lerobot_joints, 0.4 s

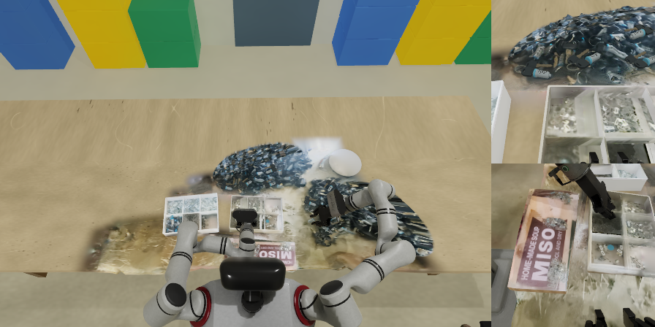R joints 38 65 -97 -55 -77 -99 86, 347 -267 147, -1 57 -82, 100 9 5, 25. L joints -66 -113 147 93 163 92 -275, 394 18 40, 64 1 -77, -5 -100 -5, 25. Camera -97 9 1317, 53 1 -85, 0 -100 -1
{"right_j1.pos": 38.3, "right_j2.pos": 65.4, "right_j3.pos": -97.0, "right_j4.pos": -54.6, "right_j5.pos": -76.7, "right_j6.pos": -99.3, "right_j7.pos": 86.0, "right_grip.pos": 40, "left_j1.pos": -66.1, "left_j2.pos": -113.4, "left_j3.pos": 146.7, "left_j4.pos": 92.9, "left_j5.pos": 163.3, "left_j6.pos": 92.2, "left_j7.pos": -274.6, "left_grip.pos": 41}

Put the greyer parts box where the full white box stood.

{"right_j1.pos": 38.3, "right_j2.pos": 65.4, "right_j3.pos": -97.0, "right_j4.pos": -54.6, "right_j5.pos": -76.7, "right_j6.pos": -99.3, "right_j7.pos": 86.0, "right_grip.pos": 41, "left_j1.pos": -70.8, "left_j2.pos": -103.0, "left_j3.pos": 134.3, "left_j4.pos": 110.2, "left_j5.pos": 146.5, "left_j6.pos": 106.5, "left_j7.pos": -272.7, "left_grip.pos": 42}
